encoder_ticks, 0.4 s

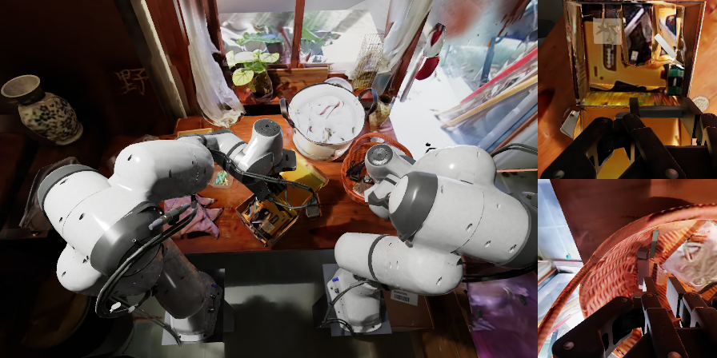R joints -18 -17 -8 -168 -70 162 48, 344 -435 125, 22 -38 -90, 20 92 -34, 19. L joints -50 -14 9 -151 3 137 3, 310 8 180, 0 0 -100, 74 67 0, 46. Camera -181 28 1105, 50 -2 -87, -5 -100 0
1848,1854,1954,131,1247,3895,2592,19,1478,1887,2154,328,2083,3608,2082,46

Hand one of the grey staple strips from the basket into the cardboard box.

1836,1963,1965,187,1100,3890,2778,15,1473,1974,2160,304,2066,3719,2097,6
